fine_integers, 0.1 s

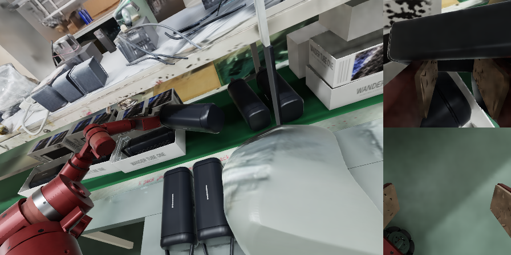R 448 -409 -231, 36 0 -93, 2 -100 0, 74. L 553 678 186, 78 7 -63, 17 -98 10, 27. Base. Head 46 56. Camera 341 46 628, 32 68 -66, 59 -69 -42
44762,-40883,-23099,-30864,-241,-5768,7388,55274,67847,18644,27990,3167,13507,2693,0,0,0,8025,9803

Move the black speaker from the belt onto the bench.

44766,-40871,-23101,-30868,-247,-5787,7388,53132,68460,19592,27898,3265,13270,6780,-4,-5,-2,8015,9781
